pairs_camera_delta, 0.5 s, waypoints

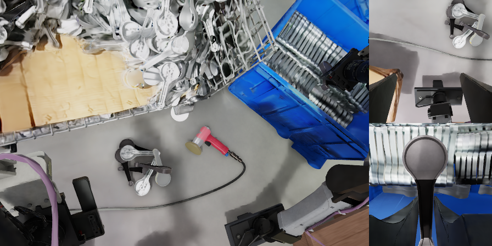R 457 -146 721, 9 -29 95, 78 62 11, 19. L -215 159 400, -30 -28 91, 94 -24 23, 87. Camera 873, 19 -18 -97

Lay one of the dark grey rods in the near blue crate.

R: position x=-5 y=+14 z=+99 rotation rx=-4.9 ry=+2.5 rz=-1.5 grip=-19 | L: position x=+0 y=+0 z=+0
